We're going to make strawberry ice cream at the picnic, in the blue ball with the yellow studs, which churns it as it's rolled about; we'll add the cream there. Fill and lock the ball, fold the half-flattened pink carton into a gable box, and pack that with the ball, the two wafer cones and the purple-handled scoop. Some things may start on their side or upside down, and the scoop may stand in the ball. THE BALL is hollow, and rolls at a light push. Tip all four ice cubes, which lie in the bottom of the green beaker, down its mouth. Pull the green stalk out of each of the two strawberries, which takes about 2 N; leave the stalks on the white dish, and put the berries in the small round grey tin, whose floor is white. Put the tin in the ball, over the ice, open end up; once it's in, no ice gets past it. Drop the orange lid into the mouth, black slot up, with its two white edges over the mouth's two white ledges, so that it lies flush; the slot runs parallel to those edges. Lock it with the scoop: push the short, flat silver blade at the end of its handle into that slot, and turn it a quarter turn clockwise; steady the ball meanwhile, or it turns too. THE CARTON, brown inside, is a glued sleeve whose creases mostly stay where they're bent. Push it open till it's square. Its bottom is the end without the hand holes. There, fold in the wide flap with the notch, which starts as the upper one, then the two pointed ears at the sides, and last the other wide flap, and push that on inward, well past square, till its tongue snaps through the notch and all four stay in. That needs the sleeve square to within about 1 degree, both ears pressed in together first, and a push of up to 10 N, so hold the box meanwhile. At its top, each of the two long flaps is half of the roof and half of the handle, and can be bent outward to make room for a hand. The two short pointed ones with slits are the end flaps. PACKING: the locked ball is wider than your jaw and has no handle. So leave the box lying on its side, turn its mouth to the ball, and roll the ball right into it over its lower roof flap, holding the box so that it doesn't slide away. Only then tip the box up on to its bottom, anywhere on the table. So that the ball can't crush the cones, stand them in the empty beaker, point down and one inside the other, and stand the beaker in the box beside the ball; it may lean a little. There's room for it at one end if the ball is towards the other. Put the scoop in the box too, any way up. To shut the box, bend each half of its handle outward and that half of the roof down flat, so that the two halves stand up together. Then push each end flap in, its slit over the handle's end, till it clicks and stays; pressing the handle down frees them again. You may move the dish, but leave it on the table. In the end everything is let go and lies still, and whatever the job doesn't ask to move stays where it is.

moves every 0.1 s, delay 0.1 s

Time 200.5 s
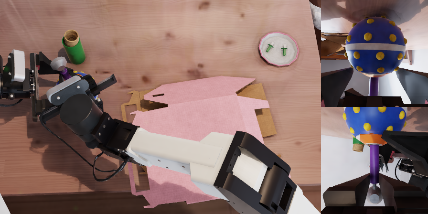C567 R447682343457526587411506454016 L450699342594531515483502599079

R504499502500522501490 L498516498499499507500
R503499503500520501490 L497516498499499507500
R504499503500517501490 L497516498498499507500
R503499502500511501490 L497516498498500507500
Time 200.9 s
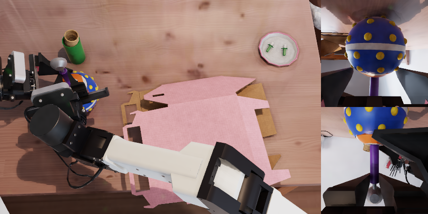C567 R448682343481525595403507479016 L450699342593531518480502598079

R503500502500507502490 L497516498498500507500
R503499502500504501490 L497516498498501507500
R503499503 L497515498498501507500
R503500502 L497515498498501507500
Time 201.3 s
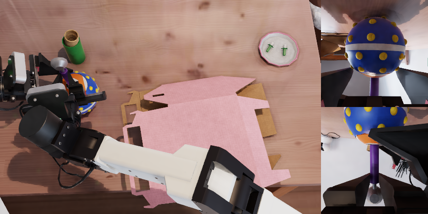C567 R448682343488525596401507485016 L450699342593531519479502598080

R502499502 L497515498498501506500
R502499502 L496515498498501506500
R502499502 L497515498498501506500
R502499502 L497515498498501506500
R502499502 L497515498498500506500
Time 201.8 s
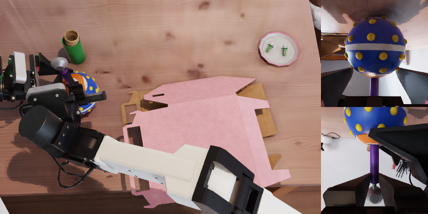C567 R448682343488525596401507486016 L450699342593532519479502598080

R502499502 L496515498498500506500
R502499502 L496515498498501507500
R502499502 L496515498498501507500
R501499501 L496515498498501507500
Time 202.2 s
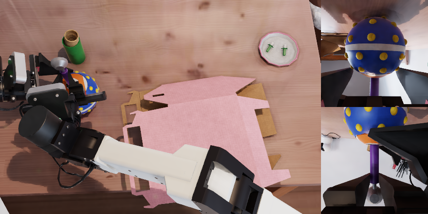C567 R448682343488525596401506486016 L450699342593531519479502598080

L496515498498501506500
R501499501 L496515498498501506500
R502499502 L496515497498501506500
R502499502 L496515498498500506500
L496515498498500506500
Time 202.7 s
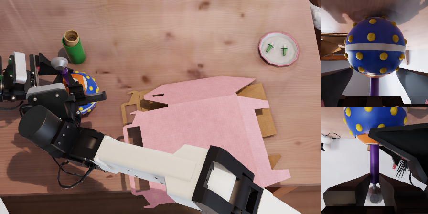C567 R448682343488525596401506486016 L450699342593532519479502598080

L496515498498501507500
L496515498498501507500
L496515497498501507500
L496515498498501506500
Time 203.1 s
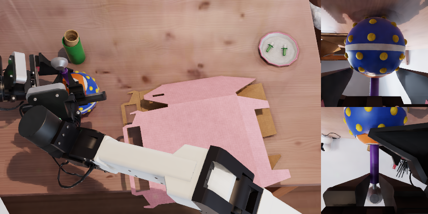C567 R448682343488525596401506486016 L450699342593532519479501598080

L496515498498501506500
R500493500501496501490 L496515497498501506500
R499486500501492502490 L496515498498500506500
R500476500500493501490 L497507498498500506500
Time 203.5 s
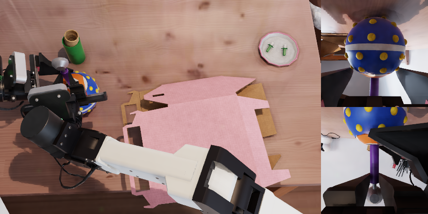C567 R448682343487524596401505486016 L450699342593532519479501598080

R500467500499497501490 L498499499498501507500
R516470496495502504490 L499493499498501506500
R530478492490505506490 L500487500498500503500
R523487493491504507490 L501488501
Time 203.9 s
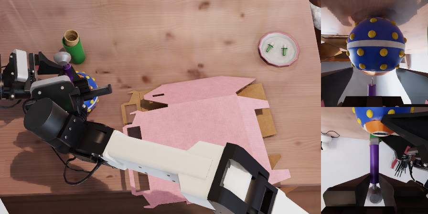C567 R453676343485530594402506483016 L450698341591537518480502598080

R522492493490504507490 L501494501
R526495490488504508490
R528493489488504508490
R529491489489504509490
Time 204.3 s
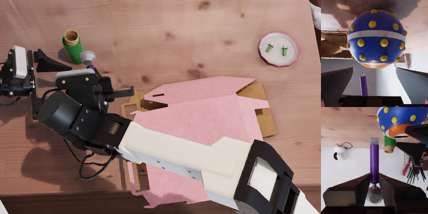C567 R465675341493542590400501491016 L450696341591538518480502598080

R531494488488504508490
R532494488488505508490
R533493489488505509490
R533494488488505509490
